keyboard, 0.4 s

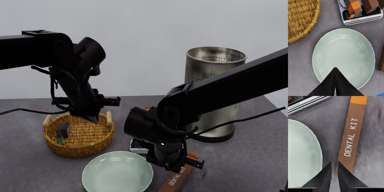R 54 444 531, 3 86 50, 92 17 -35, 9. L -125 344 588, 20 90 40, 96 -10 -26, 0. Camera 545, 0 42 91, 100 0 0

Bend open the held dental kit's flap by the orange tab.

R> x6 L> d1
